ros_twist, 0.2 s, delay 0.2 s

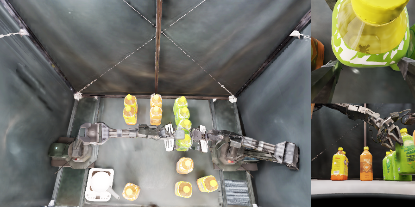R 58 -214 151, 3 63 -77, 100 -2 1, 68. L 58 -140 157, 1 -66 -75, 100 1 0, 68. Camera -214 13 1251, 43 -1 -90, 1 -100 2

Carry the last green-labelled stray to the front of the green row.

right_twist: {linear: {x: 0.003, y: -0.001, z: -0.043}, angular: {x: 0.00, y: 0.00, z: 0.00}}
right_gripper: {position: 0.052}
left_twist: {linear: {x: 0.000, y: -0.002, z: -0.045}, angular: {x: 0.00, y: 0.00, z: 0.00}}
left_gripper: {position: 0.052}
